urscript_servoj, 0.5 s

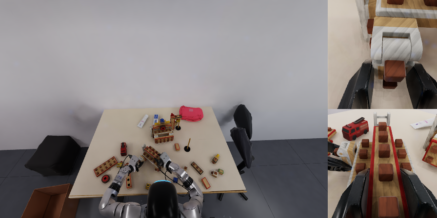R joints -42 -27 27 -16 39 42 8, 333 45 107, 58 77 -26, 80 -60 0, 31. L joints -23 58 -20 -2 -50 22 -18, 331 165 35, 71 -52 -48, -58 -81 3, 31. Camera -61 -8 1004, 70 1 -72, 2 -100 1
servoj([-0.7396, -0.4682, 0.4670, -0.2780, 0.6738, 0.7285, 0.1356]) # right
rq_move(157) # right
servoj([-0.4095, 1.0072, -0.3538, -0.0291, -0.8645, 0.3848, -0.3120]) # left
rq_move(157) # left

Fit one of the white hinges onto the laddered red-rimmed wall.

servoj([-0.7333, -0.4625, 0.4769, -0.2880, 0.6913, 0.7246, 0.1531]) # right
rq_move(255) # right
servoj([-0.4626, 0.9786, -0.3648, -0.0077, -0.8519, 0.3993, -0.3250]) # left
rq_move(255) # left
